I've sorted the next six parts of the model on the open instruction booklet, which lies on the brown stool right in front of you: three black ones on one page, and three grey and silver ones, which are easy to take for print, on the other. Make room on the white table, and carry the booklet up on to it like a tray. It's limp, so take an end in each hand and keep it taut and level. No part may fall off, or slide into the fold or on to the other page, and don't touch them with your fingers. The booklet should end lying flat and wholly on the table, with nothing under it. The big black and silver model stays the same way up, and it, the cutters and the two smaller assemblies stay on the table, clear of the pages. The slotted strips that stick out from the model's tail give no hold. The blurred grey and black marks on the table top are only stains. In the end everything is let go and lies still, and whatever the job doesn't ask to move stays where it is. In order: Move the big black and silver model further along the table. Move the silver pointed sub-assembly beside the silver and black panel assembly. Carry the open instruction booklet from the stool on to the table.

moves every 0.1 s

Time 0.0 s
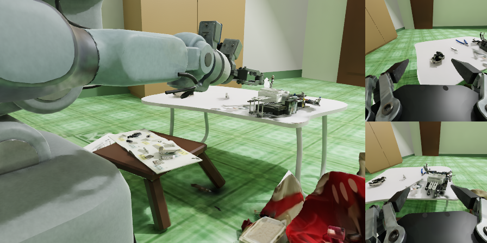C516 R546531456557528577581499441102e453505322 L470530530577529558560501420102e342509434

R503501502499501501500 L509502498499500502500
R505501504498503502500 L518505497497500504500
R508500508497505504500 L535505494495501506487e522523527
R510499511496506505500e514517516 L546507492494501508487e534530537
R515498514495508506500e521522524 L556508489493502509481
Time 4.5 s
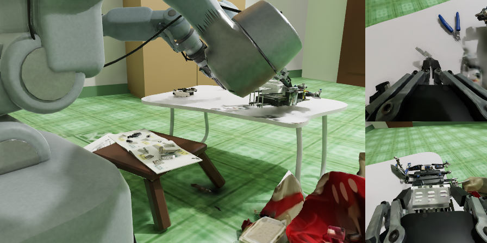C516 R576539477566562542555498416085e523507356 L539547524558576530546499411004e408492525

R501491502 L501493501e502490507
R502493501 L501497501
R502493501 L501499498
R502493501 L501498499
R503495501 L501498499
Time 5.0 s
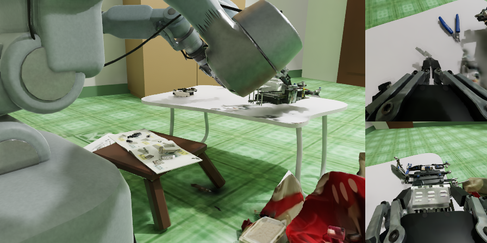C516 R576537477566562542555498416085e523507356 L539546524558576530546500411004e408489526

R502497500 L501498499
R501498500
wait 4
R497499508500496500490 L488499497
R494498515500492500490 L476499494
R488498527500486500490e521482501 L459500489
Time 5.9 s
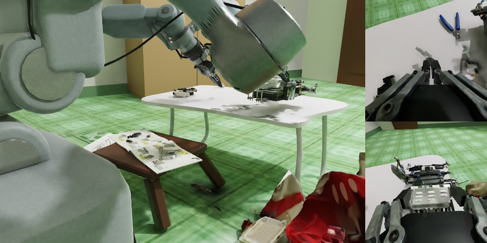C516 R574535482563561548562499421085e525505356 L533546523558576531547500412004e402489527

R485499535499482500490e527476503 L450498484e458488510
R483497541499479500490 L444498483e453484510
R482498543499478501490 L442498483
R483499543499478500490e525476515 L441501490500503500497
R485499543500478500490e527473518 L441503496500504500497
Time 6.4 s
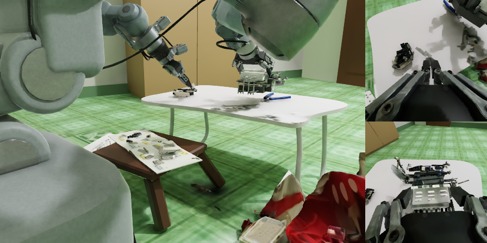C516 R563533505538561569588499452085e537494362 L504545518559575530545500411004e377480529

R487501543500478499490 L445506510500505501497
R487504543499479500490 L449509516500508501497
R486507544498479500490 L454511526500508501497
R487506545499479500490e520474538 L458513527500507501497
R490508544499480500490e518472541 L471512523500504501497
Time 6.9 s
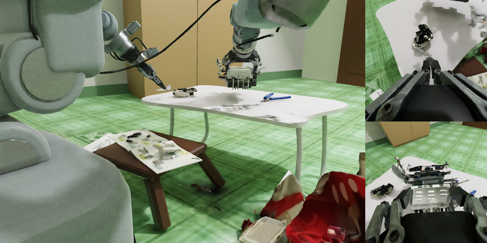C516 R553534528508561579600499491085e546484378 L482548528562575522533500406003e351464526

R493509544499480499490 L479514515500502501497
R492511544499480500490 L488513508
R493512544499481501490 L490516506
R496512543499482500490 L494515504
R497512541499483500490 L495515503
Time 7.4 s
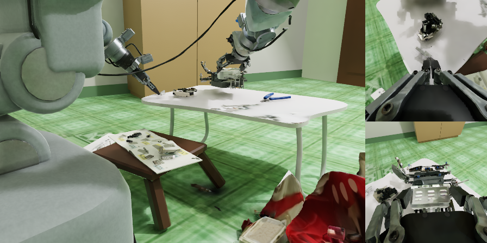C516 R544538551477561576595499531085e546476405 L477554531563575521532500405003e348461525

R501512531499487500490 L496509501500500501519
R505512522499491500490 L497505500500500501519
R508514511499496500490 L498501499500500501521
R507515505 L497500499500500501511
R505515501 L489487496505506499505
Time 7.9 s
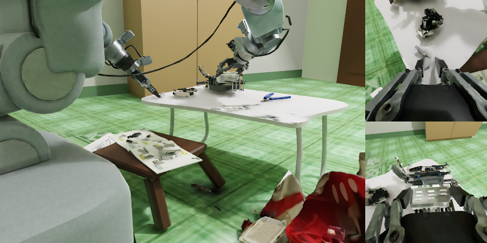C516 R544543560468561572591498542085e539473423 L476554531563575521530502405026e347460524

R500514500 L481475495511512497500
R498509500 L476478491516519496500
R499507498 L475485487519523496500
R499505498499500500517 L471497487521524497508
R499504498499500500517 L473500487522525496508
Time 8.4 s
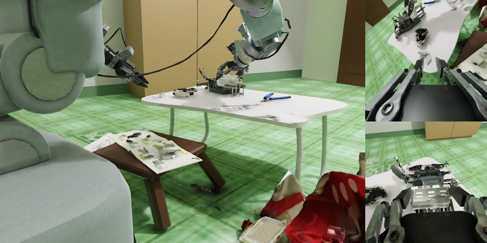C516 R544545560468561572591498542091e538474423 L466544527577561518494536407031e335446517

R499503499500500501515 L471505488522525497509
R499503499500500501506 L470506491522525497505
R502499494 L471509491522525497507
R504493489 L471511493523524497506
R508484483 L470516490523524497500
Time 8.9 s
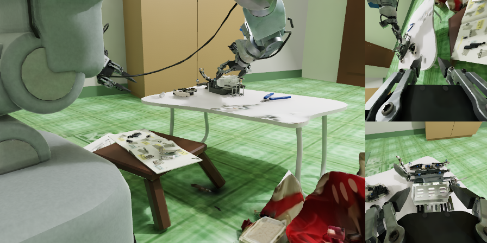C516 R545544557468562572591499542101e541474419 L454545520587549501460572443042e331440514

R508477480 L469519488523524496500
R502476474501502503500 L469525486522524496500
R496479469502504505500 L471528484522525497500
R488488468502505507500 L473529485522523497500
R483492470502505508500 L475527487521522496500
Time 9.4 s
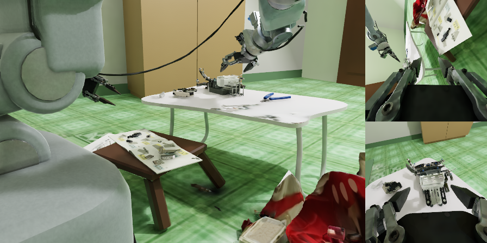C516 R547535542469558575594505535101e549473400 L441555510587545480454589500043e333443515

R484494477502503507500 L480521489515516498500
R489495484501502505500 L486515496510510499500
R494496493501501503500 L493508497504505500500
R497498498 L496505500
L498503500
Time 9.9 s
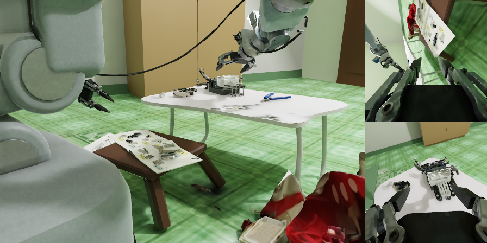C516 R543534537467556577594511532101e550475391 L437560508585546474457589516043e334446516

L498503501
L498503500
L498502500
L498502500
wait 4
R496501487500503503500
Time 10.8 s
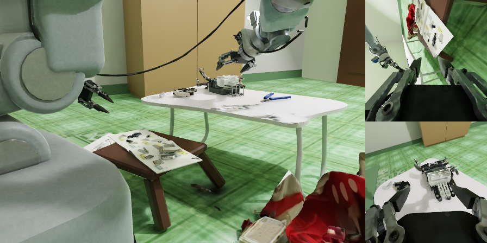C516 R543534536468555577594512531101e549476388 L436560508585546474457589516043e334446516

R491503473501505506500
R483507455501507510492
R476507446502509513492
R473507439502510514487
R471507438502510515491
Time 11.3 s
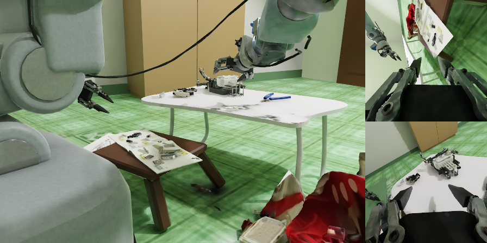C516 R537537511471546584594531515090e546478360 L436561508585546474456589516043e334446516

R471506437502510515488
R471507437502510514492
R471508437502510514488e478482443
R471508436502510515492e478476449
R473508436502511516488
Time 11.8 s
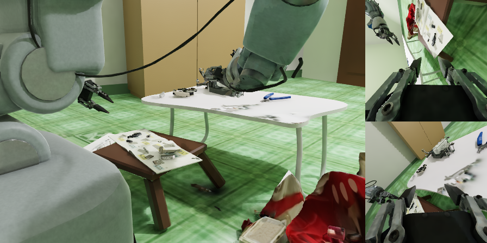C516 R526539478479534592584555499074e537469331 L436561508585546474456589516043e334446516

R473509436502511516492
R471511435501510515488
R471512434500510515492
R472512435501510516488 L500503500500500498500
R472513435501511516492 L500507501500501496500
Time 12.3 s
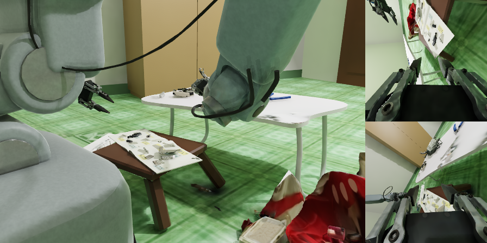C516 R515543445490525596564576487058e532454320 L437561508586544474459590516043e335448517

R473519435501512518486 L498515501500503495500
R472523437501513520490 L497520504501504493500
R473536445500513518492 L496525505501505492500
R472546454500511516500 L495529506501505491500
R476556472501510515500e471554491 L497528506501505491500
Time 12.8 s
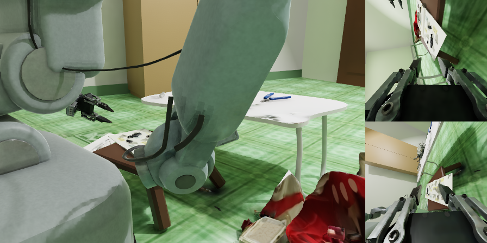C516 R502557420505520598532592480046e527462318 L437571508589529466476595519043e343463520

R481563485501510514500e462559492 L497527505501505492500
R489555495501509510500 L502523504501503494500
R491547498500507508500 L505521501501501497500
R498531505499504504500 L505513499
R500520509 L504508498501501499500
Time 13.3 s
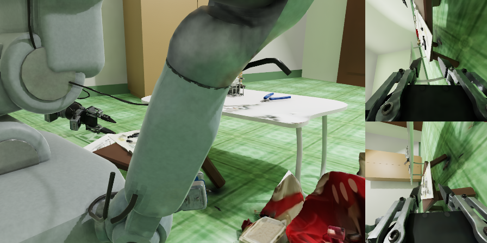C516 R496579419514520597515596478046e513483317 L439580508590522462485597521043e351477521

R503509507e493508500 L502503500
R500504503e494504498
R500502499
hold
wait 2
R501501507500496501500 L507501497
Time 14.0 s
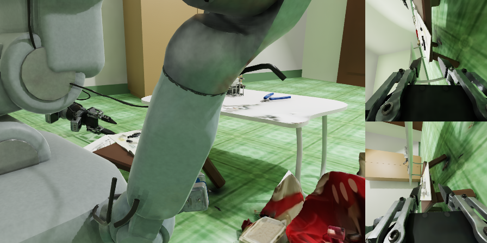C516 R497581421513521597515596478046e512485317 L440580508590522462486597522043e352478521

R504502514499492502500 L514502494
R508502520499494501500 L521502490
R505502523 L524502488
R500502524 L524502489
R499503522 L523502490
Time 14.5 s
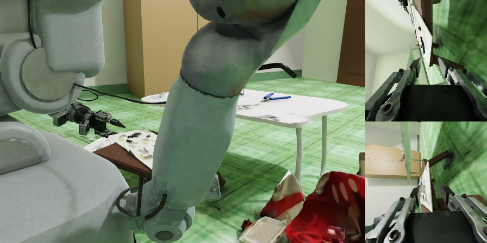C516 R499583431506522597515596477046e515487320 L449583503590522462485596522043e354481521

R499502516 L517501493
R500502511 L513500496
R500501505500499500460 L507500499500500500460
R499500501500499500460 L505499500500500499460
R499501499500500500467 L503499500500500499469
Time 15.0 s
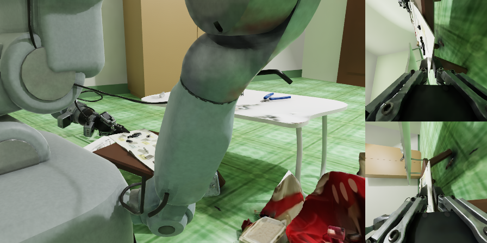C516 R499583435506521598515596478012e515489322 L452583502590522462486597522010e356482521

R499501499500500500486 L502499500500500500488
R499501499500500500491 L502499500500500500491
R499500499500500500491 L502499500499500500491
R499500499500500500491 L501499500499500500491
R500498499 L501497501
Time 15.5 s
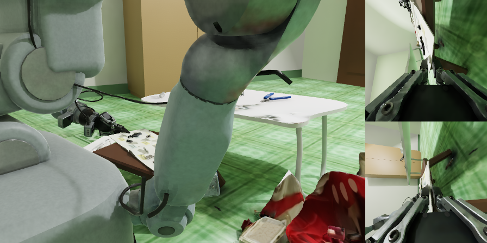C516 R499583435506521597515596478010e515488322 L453583502590522461486597521010e356482521

R500495498 L500494502
R500489498 L499489503
R501485498 L499486503
R501482499 L499482503
R502480499 L499479503e485484499
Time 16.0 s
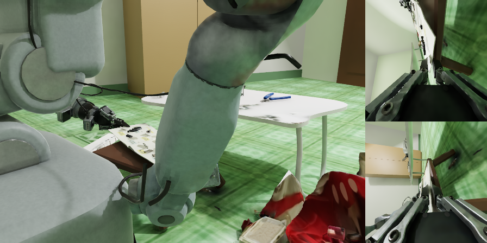C516 R499577434505521598515596478010e517484320 L453576501589521461486597521010e353478522

R502488500 L499487504e489490498
R502496500e497496496 L500495504
R502500499e496499496 L499500503
R502500500 L499500504
R502500500 L499501504
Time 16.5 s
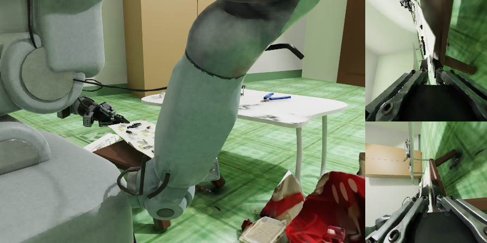C516 R499575434506521598515596478010e517481318 L453574501589521461486597521010e350475521

R502500500 L499501504
L499501504
L499501504
R504494501500499500491 L498494503501498500491
R506487502500498500491 L497488502501496500491
R509477504500496499491 L496477500500495500491
R511472505499495499491 L495471498500494500491
R513466507500494499491 L495466498500493500491
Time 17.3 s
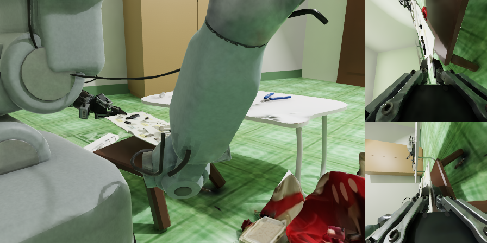C516 R501565436499522598516596479010e522473318 L451565500592522467484597520010e344467520

R513464506500493499491 L494464497500493500491
R516464508500493499491 L497463496500492500491
R520465510500493499491 L499464497500492500491
R528468512500493499491 L507467498500492500491
R534471514500494499491 L514471500500493500491
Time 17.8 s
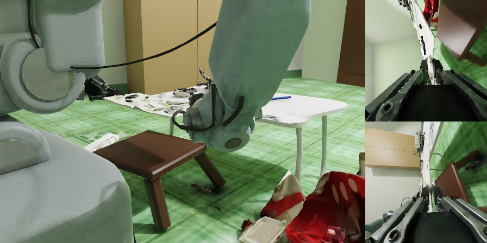C516 R509548441485522597518597481010e529458318 L451548499595522480481597518010e337453518

R541481514500496498491 L526480504500495499491
R545488515500498498491 L534487508500496499491
R549497514500499498491 L538493509
R549500514500498498491 L539497509500498499491
R549502514 L539500510
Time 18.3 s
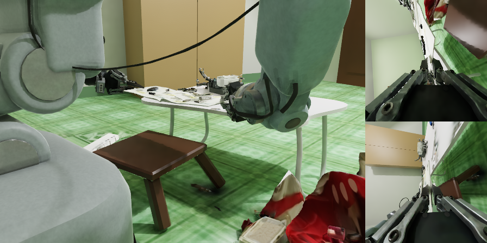C516 R529544448480522595519596482010e531458320 L468544503596522486480597516010e340457520

R549501514501499498491e498524505 L539500509501498499491
R549502514501498498491e498527507 L539500510501497499491e512525502
R550502514 L539500509e512526501
R550501514500499499491 L538501510500498500491
R549501514 L538501510500497500491
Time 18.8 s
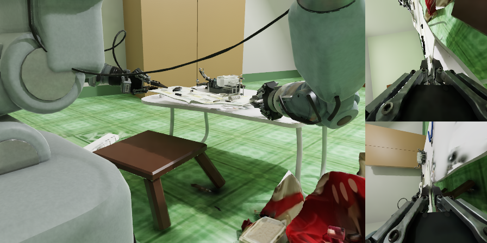C516 R551545456476522595520596483010e532470326 L488545507597522490479597516010e347469522

R550500514499499497491 L539500509501498500491
R550500514498499496491 L539500510502498502491
R550499515498499496491 L539500510503498503491
R550500514497499495491 L539499510504498503491
R545501512497500495491e519499530 L534501508504498503491
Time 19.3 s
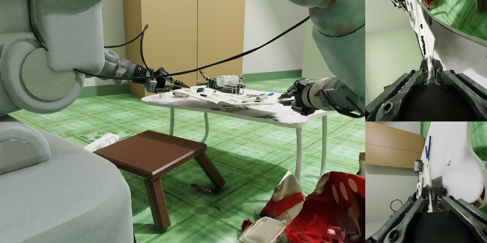C516 R572546464473527592527594480010e537479339 L507546512596528495474594520010e358478524

R540503510498500495491 L530502507503498503491
R531507507498500496491 L523506505502499503491
R526508505498501497491e513496523 L519507505502499502491e514514498
R519512503498501497491e510497519 L514512503502500502491e512514497
R515515502498500497491 L511516502502500502491
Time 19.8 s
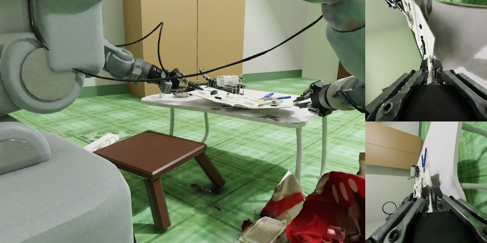C516 R584550468474531591532592477010e544477350 L518549515595532498469592523010e366485525

R510514501498500498491 L507516501
R509510501498501498491 L506513500501500502491
R505504500 L503507500
R503501500e503496502 L501503499
R502500499e503496502 L500502498
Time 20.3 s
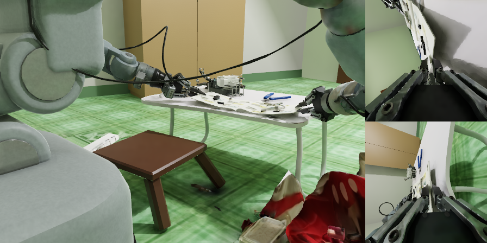C516 R586554468475534591534591475010e545478353 L519553516594534498467592524010e369487524

R502500499 L500502498
R502499499 L500501498
R502499499 L500501498
R502499499
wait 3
R501500500500500500514 L500501500500500500514
R501500500500500500509 L500500500500500500509
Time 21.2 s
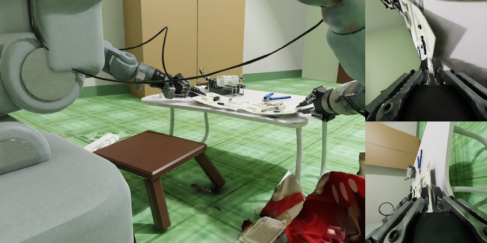C516 R586554468475534591534591475014e545477353 L519553515594534498467591524014e369487524

R500500500501500500507 L500500500500500500506
R497500502
R497502501
R497501501
R499501496 L495499500
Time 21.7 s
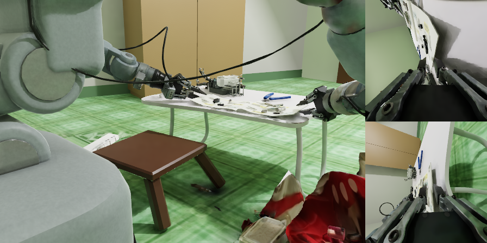C516 R587554468475533591534591476018e545477353 L519553515594534498467591524018e368486524

R501501491 L490500500
R504501484 L484500500
R506502478 L480500499
R507499475e503487493 L477497499
R507495475e504484492 L476494499
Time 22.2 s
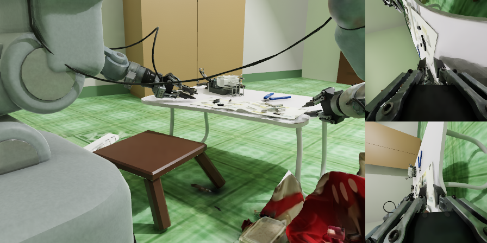C516 R588553459475533591534591476018e545474351 L510552516594534498467591524018e362482524

R507485478499500500520 L479483499500500500520
R505476482499500500520 L483475498499500500520
R502469490500500500534 L490468498499501499534
R500467495501500500524 L494466499500501499523
R499469499501499500535 L497469499500500499534
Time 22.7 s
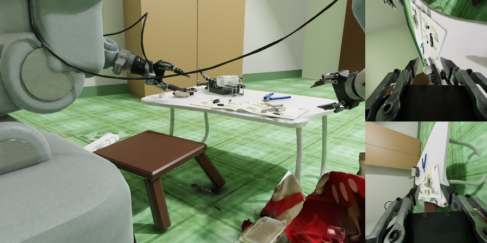C516 R591540452475534591534591475059e545465343 L503540516594534498467591524058e353473524

R499474499501500500524e502479492 L498473498500500500524
R498487499500500500515 L500484498500500500515
R497498499 L501492499
R498501501
hold
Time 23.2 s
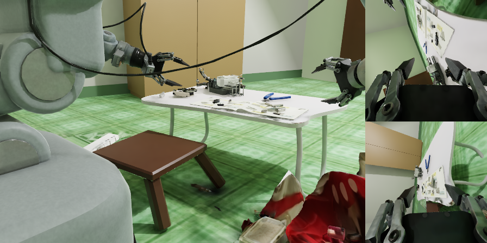C516 R591535452476534591534591475077e546460341 L503535516594534498467591524077e352470524

hold
hold
hold
hold
hold
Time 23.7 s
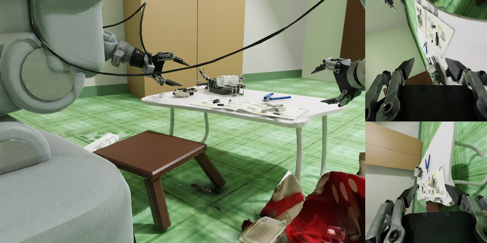C516 R591535452475534591534591475077e546460341 L503535516594534498467591524077e352470524

hold
hold
hold
hold
hold
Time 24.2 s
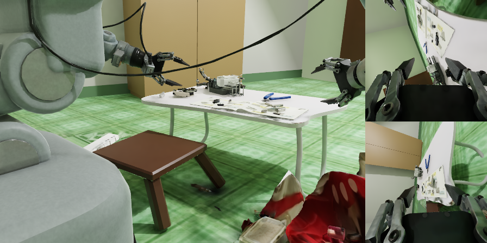C516 R591535452475534591534591475077e546460341 L503535516594534498467591524077e351470524

done
